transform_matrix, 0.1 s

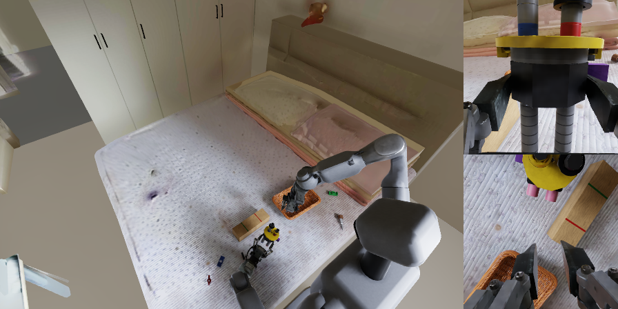R 441 -126 307, 14 15 -98, 75 63 20, 26. L 414 -10 167, 31 -95 2, -94 -31 -15, 64. Camera 41 520 1495, 56 -40 -73, -58 -81 0
right matrix: -0.644 0.752 0.137 0.441 0.764 0.628 0.147 -0.126 0.024 0.199 -0.980 0.307; gripper: 0.026
left matrix: -0.149 -0.940 0.307 0.414 -0.022 -0.307 -0.951 -0.010 0.989 -0.148 0.025 0.167; gripper: 0.064

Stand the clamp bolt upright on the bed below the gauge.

right matrix: -0.646 0.748 0.153 0.441 0.763 0.633 0.128 -0.147 -0.001 0.200 -0.980 0.305; gripper: 0.027
left matrix: -0.149 -0.940 0.307 0.414 -0.021 -0.307 -0.951 -0.010 0.989 -0.148 0.026 0.167; gripper: 0.045
